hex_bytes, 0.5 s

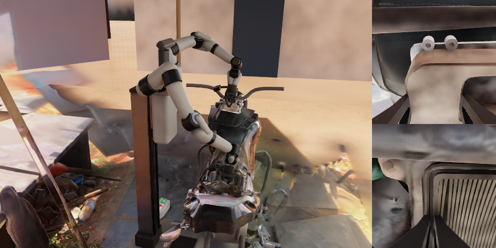R 218 943 1608, -12 99 12, 20 -9 98, 3. L 269 583 1953, -6 98 18, 28 -16 95, 47. Base. Camera 1674, 0 34 94, 100 0 0

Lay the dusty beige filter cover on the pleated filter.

7F98128387D581A7FDFFF8008008008008008009F8800800800
